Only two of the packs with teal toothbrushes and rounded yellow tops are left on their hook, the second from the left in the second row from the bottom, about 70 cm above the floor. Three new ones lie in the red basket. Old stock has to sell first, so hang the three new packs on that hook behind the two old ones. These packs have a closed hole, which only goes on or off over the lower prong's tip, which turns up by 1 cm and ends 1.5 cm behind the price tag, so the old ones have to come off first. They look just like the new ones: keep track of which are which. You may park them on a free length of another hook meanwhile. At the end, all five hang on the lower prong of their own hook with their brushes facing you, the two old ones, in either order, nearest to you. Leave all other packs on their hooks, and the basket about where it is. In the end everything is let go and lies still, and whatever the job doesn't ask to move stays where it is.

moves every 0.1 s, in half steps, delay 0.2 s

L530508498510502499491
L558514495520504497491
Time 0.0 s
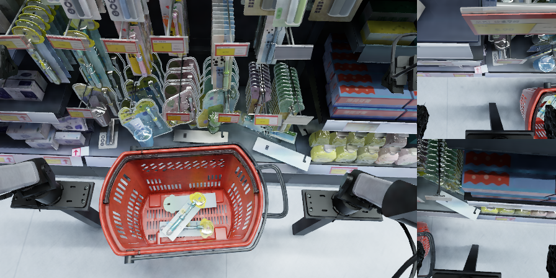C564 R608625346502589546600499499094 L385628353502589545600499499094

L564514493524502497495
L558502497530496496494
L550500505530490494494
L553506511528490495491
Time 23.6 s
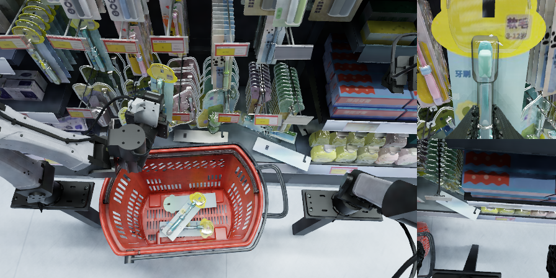C564 R608625347502589546600499499094 L472654358523505597597508477014

L503504520500492508490
L501506520500492508490
L499514520501492510490
L499516518501494512490
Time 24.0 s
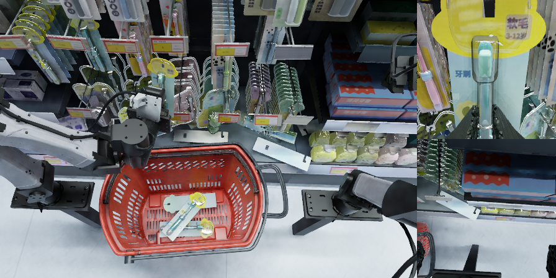C564 R608625347502589546600499499094 L472652361520504598598506480014

L499512512501494510490
L500510506500496508490
L500510504500498508490
L498512504501498510490
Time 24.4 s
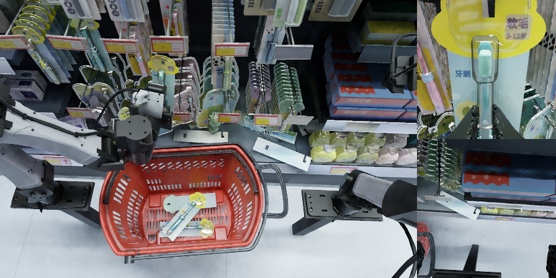C564 R608625347502589546600499499094 L472653363518504598598507482014

L498512502501498510490
L498512502501498510490
L498512502501498510490
L498514502499498510490
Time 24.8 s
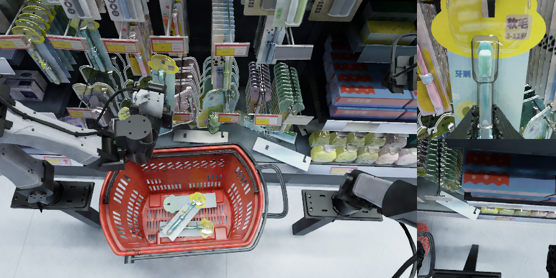C564 R608625347502589546600499499094 L472652363518504598598507482014

L498514502499498510490
L498514502499498510490
L498514502499498510490
L498514502499498510490
L498514502499498510490
L498514502499498510490
L496516502499498510490
L496514502499498510490
L498514502500498508490
L498512502500498508490
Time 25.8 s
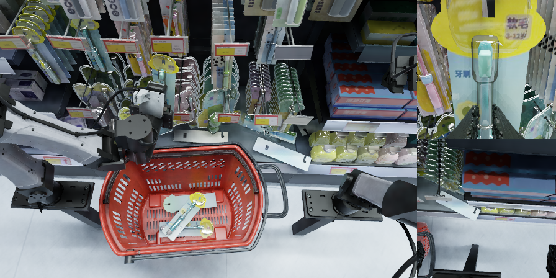C564 R608625347502589546600499499094 L472652363518504598598508482014

L498510502500498506490
L496506502
L496506502
L496506502
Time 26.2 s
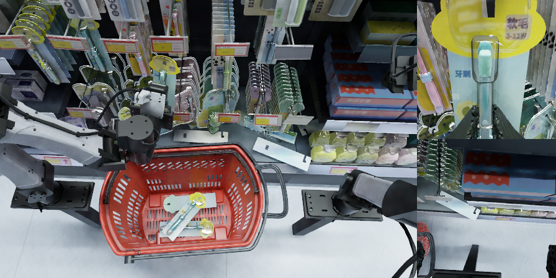C564 R608625347502589546600499499094 L472653363518505598598509482014

L496506500
L496506500
L496506502
L496506502
L496506500
L496506500
L496506500
L496506500
L496506500
L496506500
L496504500
L496504500
L496502500
L496502500
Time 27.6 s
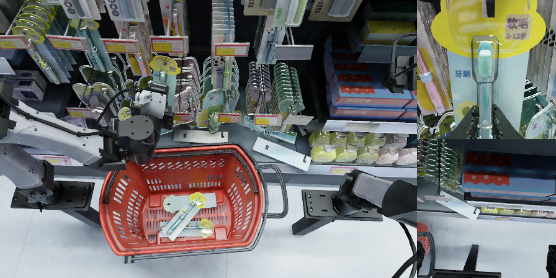C564 R608625347502589546600499499094 L472654363518505598598510482014

L496496506
L497492512500496498490
L501484514502496494490
L507476512502496492490
L514468507501498490490
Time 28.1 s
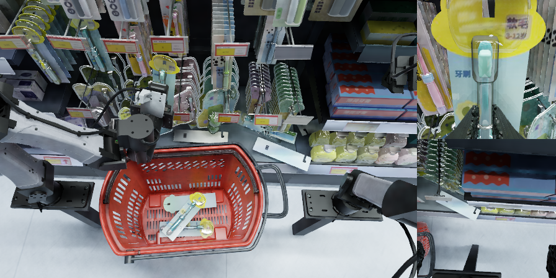C564 R608625347502589546600499499094 L472653364516505599598510483014

L518466507501500488490
L516466507501500488490
L516468507501500490490
L514472507501498490490
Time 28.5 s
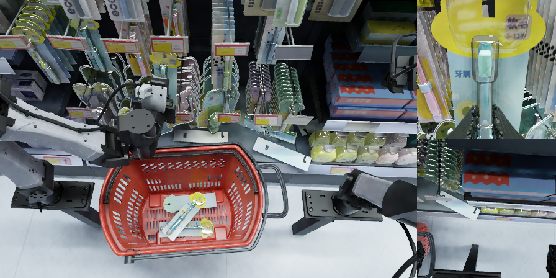C564 R608625347502589546600499499094 L474649365516503599599505484014

L514476507502498492490
L510486505
L504492504
L502494502
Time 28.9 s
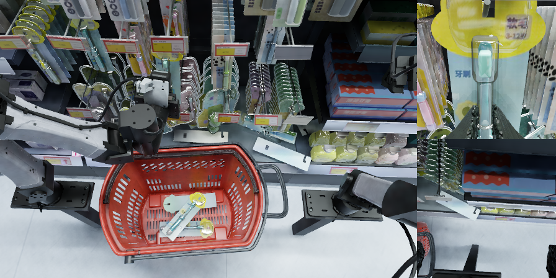C564 R608625347502589546600499499094 L476645366516501599599501484014

L502494502
L502494502
L502494502
L502494502
L502494502
L502494502
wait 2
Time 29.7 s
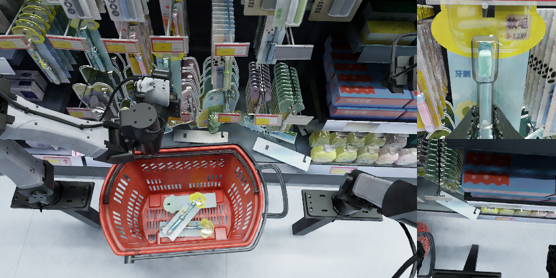C564 R608625347502589546600499499094 L477645366515501599599500485014

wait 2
L500502504
L500502506
L500502508500498500490
L502502508
L502500508
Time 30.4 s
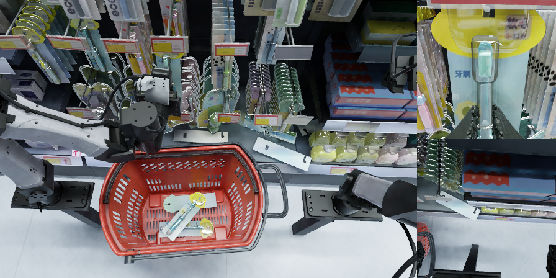C564 R608625347502589546600499499094 L476645367514501599599500486014

L500500508500498500490
L503500510
L505502512500498500490
L502502508
